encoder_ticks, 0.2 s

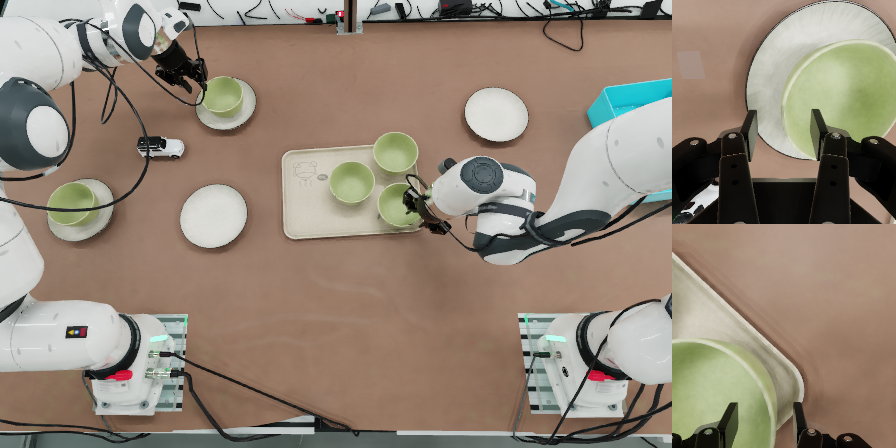R joints 17 14 25 -149 -38 172 124, 308 -162 60, 14 15 -98, -70 -68 -20, 44. L joints 3 39 -8 -93 -8 131 2, 689 435 99, -1 -19 -98, -1 -98 19, 45. Camera -39 22 1038, 32 2 -95, 0 -100 -2
2240,2207,2335,349,1611,4008,3458,44,2081,2489,1960,993,1956,3542,2070,45

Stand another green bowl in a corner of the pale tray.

2117,2116,2499,306,1825,3961,3291,45,2077,2503,1961,989,1957,3563,2068,45
